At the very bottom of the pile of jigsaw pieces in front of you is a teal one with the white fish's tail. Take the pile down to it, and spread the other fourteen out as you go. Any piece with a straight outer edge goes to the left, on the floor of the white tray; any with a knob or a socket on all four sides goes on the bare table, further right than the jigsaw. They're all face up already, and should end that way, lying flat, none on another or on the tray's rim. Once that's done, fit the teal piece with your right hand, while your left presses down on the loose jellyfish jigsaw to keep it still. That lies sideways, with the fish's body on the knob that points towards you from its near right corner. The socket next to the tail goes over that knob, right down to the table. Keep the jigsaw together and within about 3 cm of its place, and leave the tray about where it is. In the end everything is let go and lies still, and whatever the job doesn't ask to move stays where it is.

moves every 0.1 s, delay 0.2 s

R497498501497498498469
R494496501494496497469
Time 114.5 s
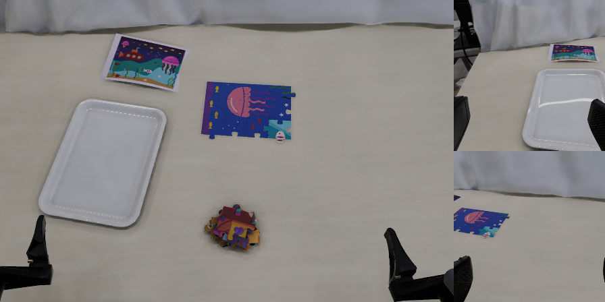C562 R565640301488524596599492515100 L417639296496522597598522499100

R485490505486491493483
R478485509481487489500
R471485514478483486500
R468488516477482484500
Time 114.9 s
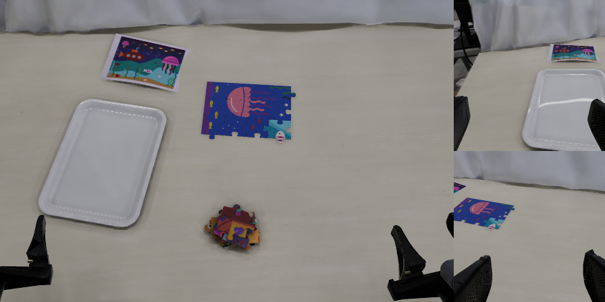C562 R561638302482537591597489524069 L417639296496522597598522499100

R463494519477481483500
R459499521477480483500
R455506521478480483500
R451510521478479482500
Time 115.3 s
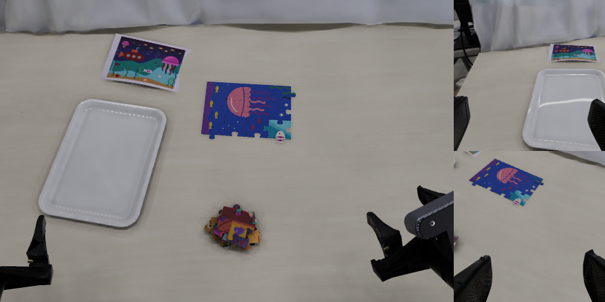C562 R551636307474560576588483544069 L417639296496522597598522499100

R447518518479478482500
R445524516479478482500
R442534512479477481500
R441540508479477481500
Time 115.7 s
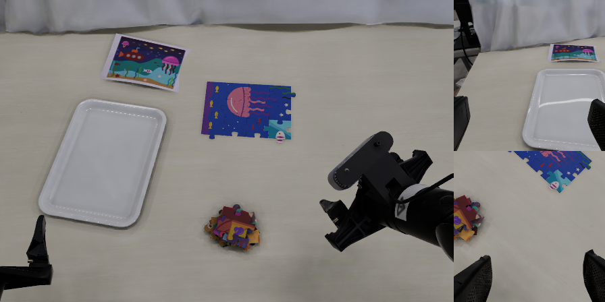C562 R533641314473582551571481568069 L417639296496522597598522499100

R441547501480476481500
R441553496480476481500
R448554490482478482500
R456552486484480484500
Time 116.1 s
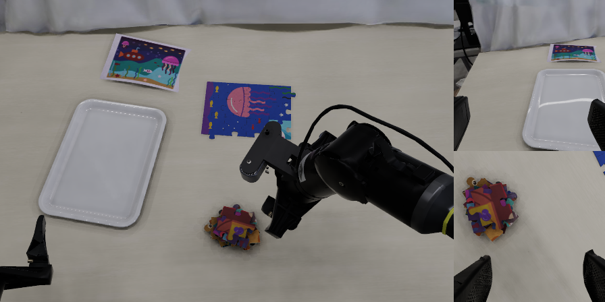C562 R513656317482596523547488587069 L417639296496522597598522499100

R470539487489486488500
R481527489492490492500
R490517494496494496500
R495514497498497498500
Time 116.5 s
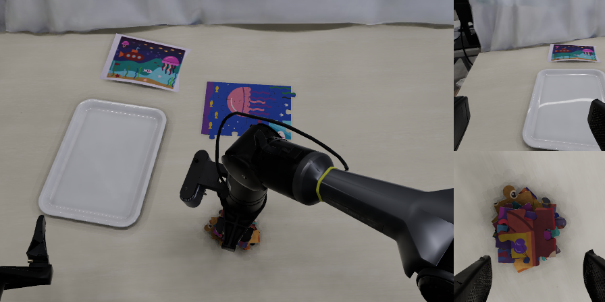C562 R499673313495600505528496596069 L417639296496522597598522499100

R498511499
R498508499
R499505499
R499504499
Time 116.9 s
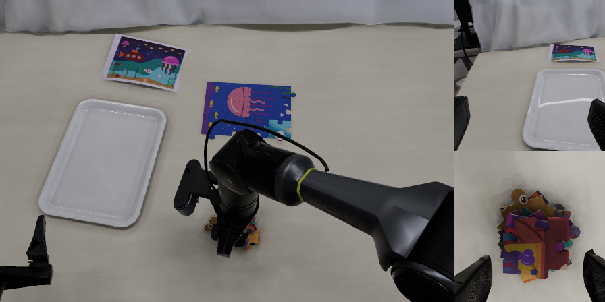C562 R498678312498600502525498597069 L417639296496522597598522499100

R500503499
R500503498
R500503498
R500503499
R500502499
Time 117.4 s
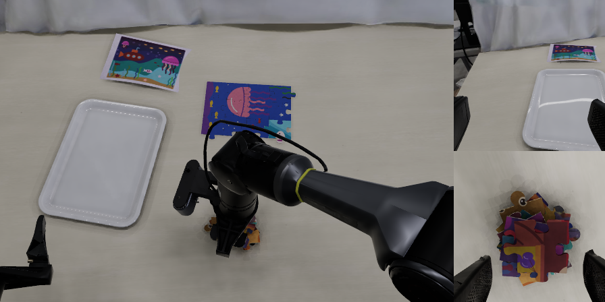C562 R497678312498600503525498597069 L417639296496522597598522499100

hold
hold
hold
R500503500500499501500
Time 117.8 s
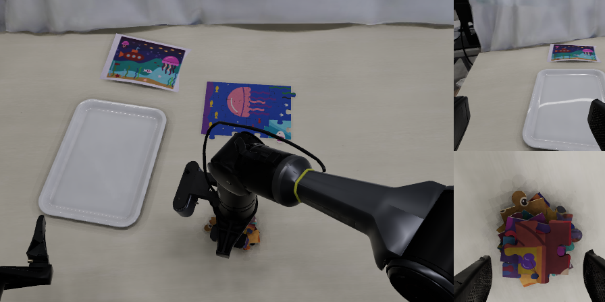C562 R497679312498600502524498597069 L417639296496522597598522499100

R499506500501499502500
R499509501501498503500
R499511501501499503500
R499510501
R500509501501500502500
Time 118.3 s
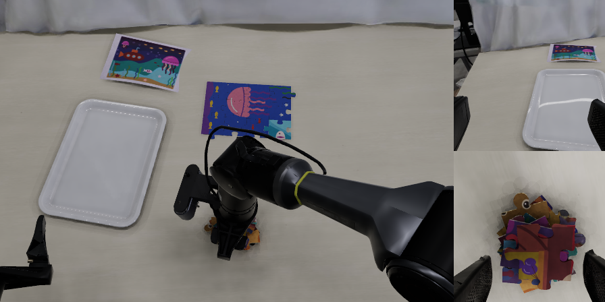C562 R497681312496600503522498597069 L417639296496522597598522499100

R500506502
R501504502
R501502501
hold
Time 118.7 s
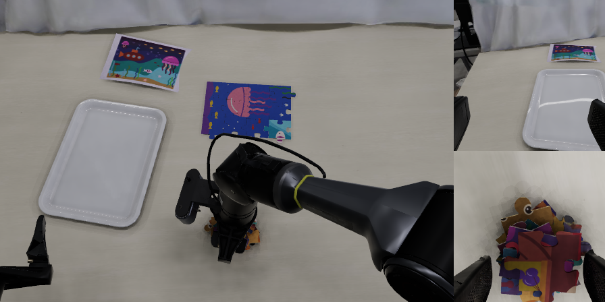C562 R496683311494600504521498598069 L417639296496522597598522499100

hold
hold
hold
R500500501500500500481
R500500501500500500481
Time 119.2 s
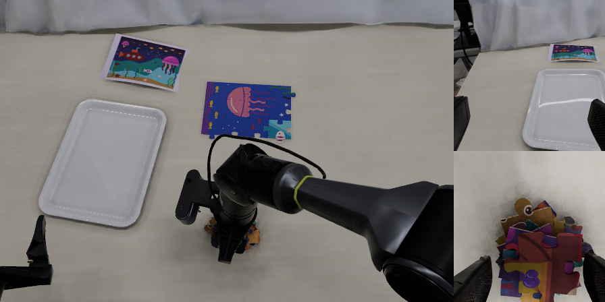C562 R496684311494600504521498598069 L417639296496522597598522499100

R500500501500500500491
R500500501500500500495
R500500501500500500495
R500500501500500500495
